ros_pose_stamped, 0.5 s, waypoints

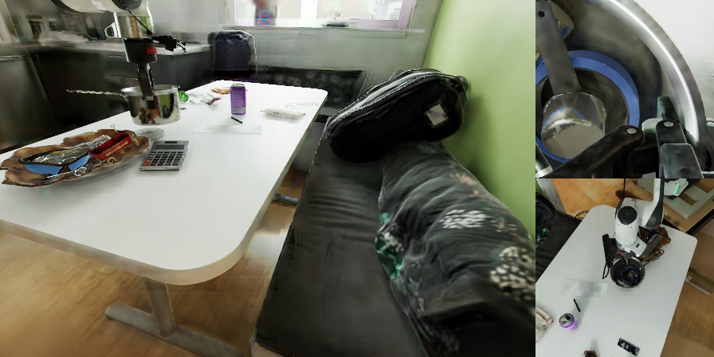R 624 247 118, 0 -4 -100, -52 -85 3, 8. Camera 266 -512 321, 66 56 -50, 66 -75 3
pose: {position: {x: 0.6238, y: 0.2471, z: 0.1178}, orientation: {x: 0.962, y: -0.272, z: 0.006, w: 0.018}}
gripper: {position: 0.0077}

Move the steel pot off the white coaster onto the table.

pose: {position: {x: 0.6255, y: 0.2575, z: 0.1357}, orientation: {x: 0.961, y: -0.278, z: -0.003, w: -0.001}}
gripper: {position: 0.0003}
